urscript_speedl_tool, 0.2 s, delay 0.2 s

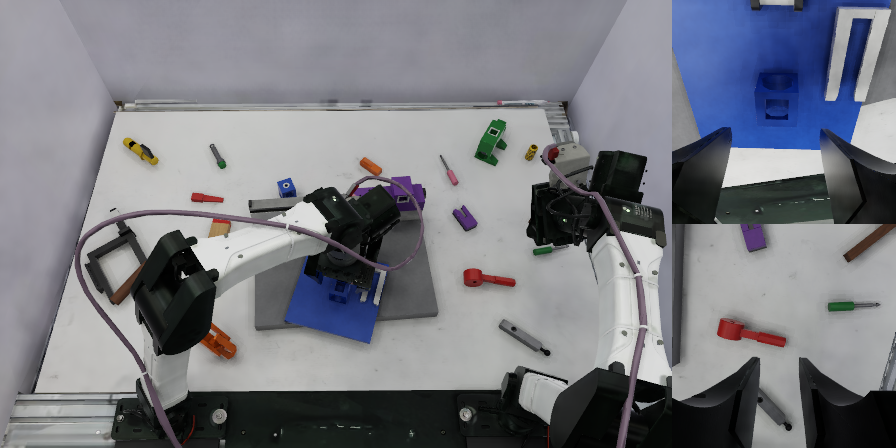R 356 754 448, -14 77 63, 98 1 20, 30. L 4 851 394, 4 97 25, 97 3 -26, 68. Camera 954, 0 86 52, 100 0 0

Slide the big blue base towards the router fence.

speedl(in_tool([0.000, 0.000, 0.000, 0.00, 0.00, 0.00]), a=5) # right
rq_move(168) # right
speedl(in_tool([0.000, 0.000, 0.000, 0.02, 0.00, 0.02]), a=5) # left
rq_move(59) # left
